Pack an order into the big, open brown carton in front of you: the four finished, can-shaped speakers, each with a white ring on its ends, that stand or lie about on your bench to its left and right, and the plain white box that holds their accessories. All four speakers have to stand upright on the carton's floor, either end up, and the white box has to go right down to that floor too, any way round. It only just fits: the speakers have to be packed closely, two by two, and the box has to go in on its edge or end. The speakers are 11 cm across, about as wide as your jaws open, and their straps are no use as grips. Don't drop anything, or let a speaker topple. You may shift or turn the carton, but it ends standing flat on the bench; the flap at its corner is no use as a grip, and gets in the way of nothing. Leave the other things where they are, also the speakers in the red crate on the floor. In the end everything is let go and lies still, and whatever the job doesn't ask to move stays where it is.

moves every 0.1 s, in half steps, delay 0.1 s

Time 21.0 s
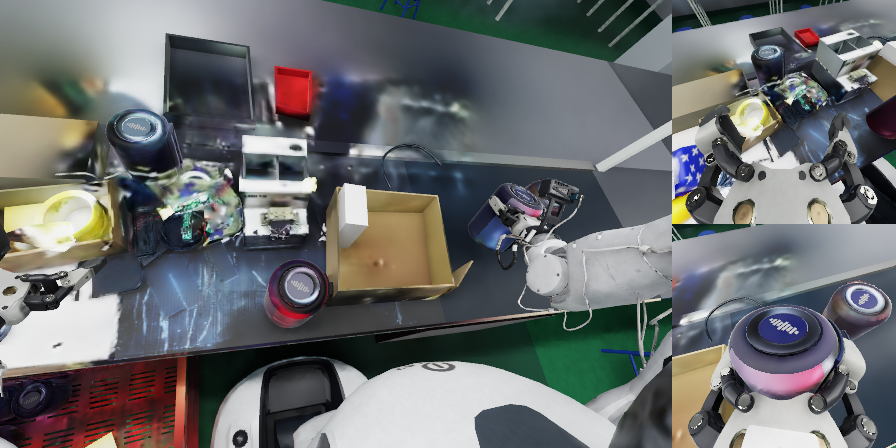C559 R650633349513537592599501486118e620534280 L433623297524529592597500475120e471645197

R451462527512450498490e527500496
R448458523514450500490
R445458514514452500490
R442462508514454502490
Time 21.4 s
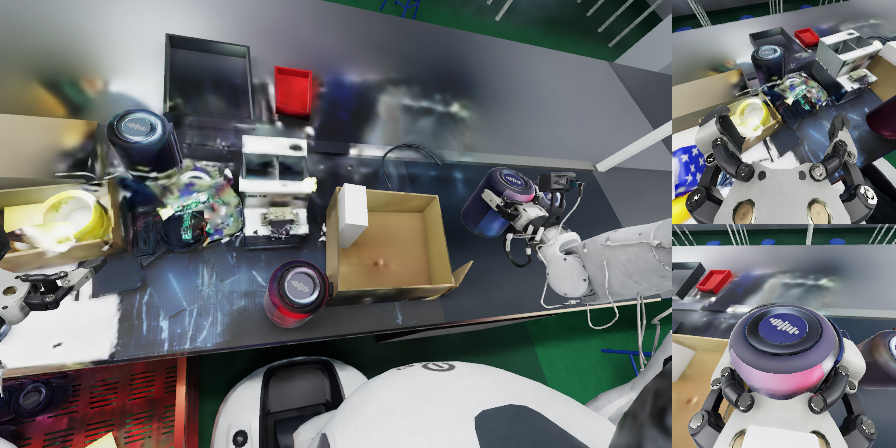C559 R639627353481530593598500520118e623535281 L433623297524529592597500475120e471645197

R437472499516452504490e571502484
R434478494515452506490e590506479
R430476492516456513490
R427476489516456513490
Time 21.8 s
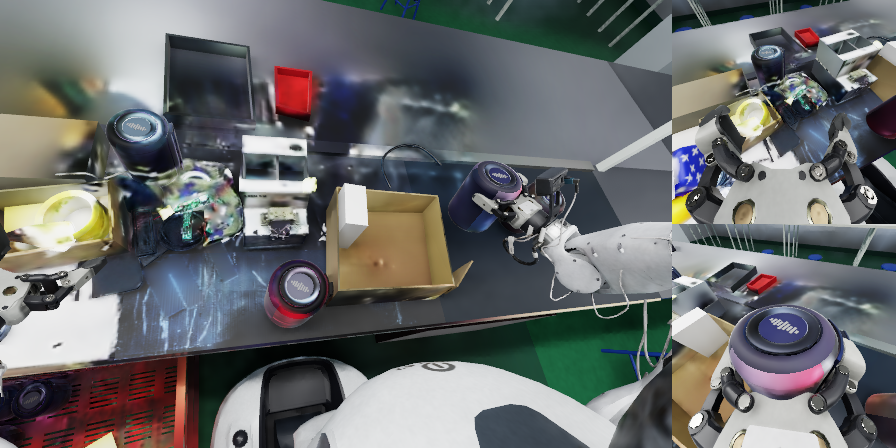C559 R623623352444520580582500558118e636537279 L433623297524529592597500475120e471645197

R424490479514454512490e572530491
R423492474514456512490e585538484
R432482480514462516490
R434486480512464516490
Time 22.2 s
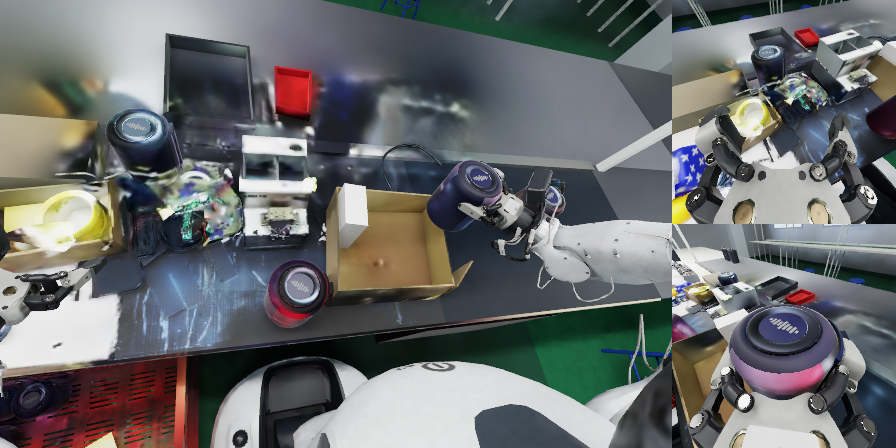C559 R607621346419508558558500581118e649543278 L433623297524529592597500475120e471645197

R448496480508472511490e549542497
R458498484507478509490e559542486
R475488494506486511490
R480492497503490507490
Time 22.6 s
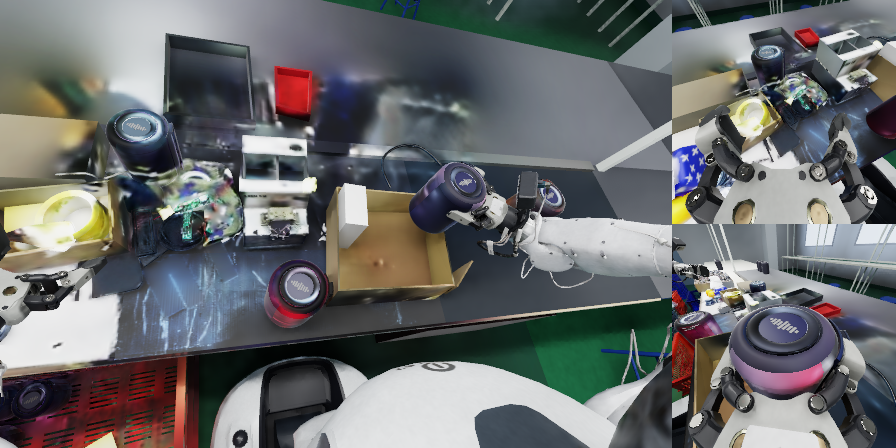C559 R597621342409499541541500591118e656551278 L433623297524529592597500475120e471645197

R490498497e522516491
R496496499e524512487
R501490504
R498490502
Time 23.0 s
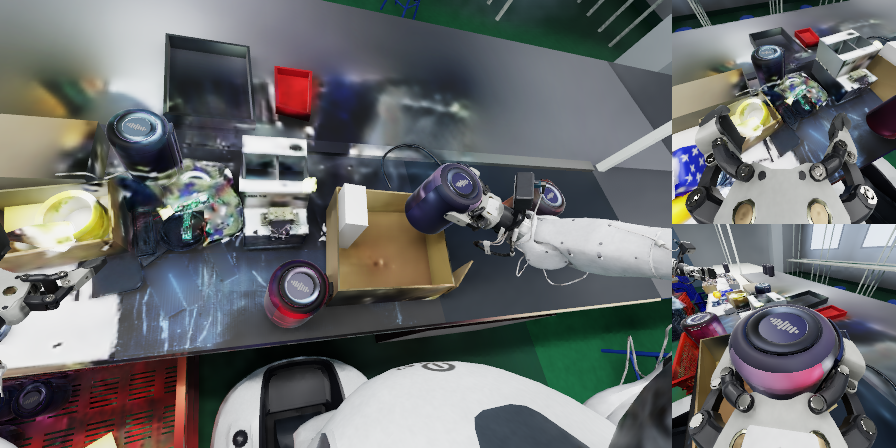C559 R595621342408498538538500592118e659554278 L433623297524529592597500475120e471645197

R500492502
R500494502
R500496500
hold
